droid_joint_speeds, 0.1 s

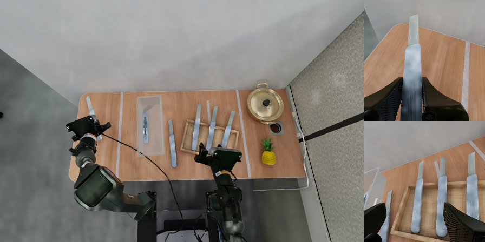R joints -2 35 -14 26 21 -7, 217 -119 143, 82 17 -54, -4 -94 -35, 73. L joints 45 103 -48 83 -24 -68, 347 398 69, 73 20 -66, 34 -94 10, 24. Camera 62 -3 931, 32 0 -95, -1 -100 0

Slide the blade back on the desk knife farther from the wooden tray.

[-0.13, 0.25, -0.15, 0.51, 0.17, -0.31, 0.35, -0.24, -0.28, 0.23, -0.09, 0.14, -0.20, 1.00]
